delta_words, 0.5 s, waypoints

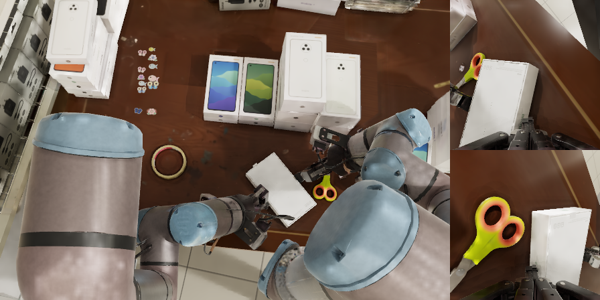R 187 990 237, -61 78 -13, -64 -58 -50, 0. L 93 996 169, 51 82 27, -53 54 -65, 0. Camera 1015, 0 96 30, 100 0 0

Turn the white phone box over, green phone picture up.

R right 8 up 2 cw 16 close 1 L left 4 up 4 away 30 tipaway 8 cw 16 tipleft 4 close 1
